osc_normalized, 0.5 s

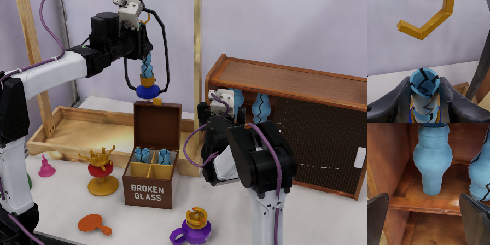R 459 -99 236, 98 6 20, 6 -100 0, 74. L 519 163 386, 98 -17 -7, -17 -99 0, 27. Camera -545 -301 884, 79 26 -55, 31 -95 0

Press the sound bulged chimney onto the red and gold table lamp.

[0.000, 0.000, 0.000, 0.000, 0.000, 0.000, -0.74, 0.001, 0.002, 0.161, -0.002, 0.006, 0.001, 0.68]
